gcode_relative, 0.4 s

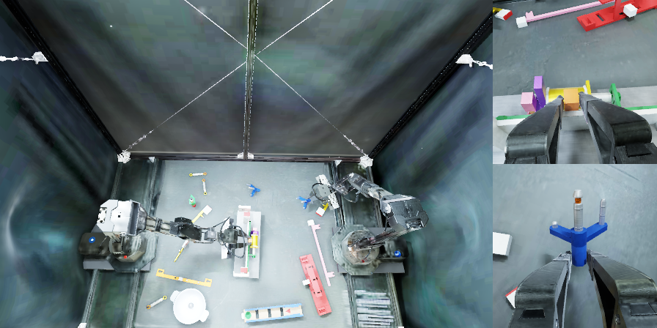R 205 -287 55, -13 66 -74, 93 35 14, 13. L 17 -15 90, 0 -91 -41, -100 4 -9, 13. Camera -219 19 1244, 45 -2 -89, 1 -100 2

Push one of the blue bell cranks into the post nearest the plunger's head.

T1 G91 G1 X36.3 Y-17.7 Z5.9 A-1.6 B-10.3 C-2.9 S0.0
T2 G91 G1 X0.0 Y0.0 Z0.0 A0.0 B0.0 C0.0 S0.0
